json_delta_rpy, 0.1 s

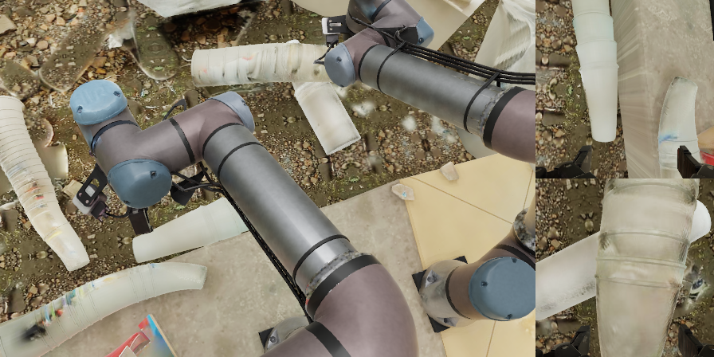R 608 -183 184, -8 -18 -98, 95 -31 -3, 88. L 364 412 289, -37 -3 -93, -93 9 37, 87. Camera 157 393 1251, 20 -24 -95, -33 -93 16

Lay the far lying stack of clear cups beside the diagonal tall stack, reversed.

{"right": {"position": {"x": -0.4, "y": -0.8, "z": -4.2}}}
